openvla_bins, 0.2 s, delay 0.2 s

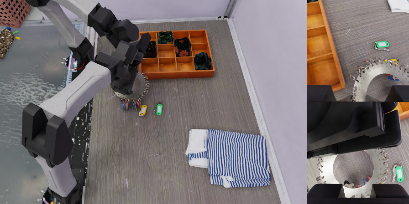R -107 -32 823, 12 11 99, 95 29 -15, 11. L -85 -130 888, 51 60 62, -28 79 -54, 27. Camera 832, 0 -45 -89

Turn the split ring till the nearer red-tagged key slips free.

128 128 128 128 128 127 41 128 128 128 128 128 128 0
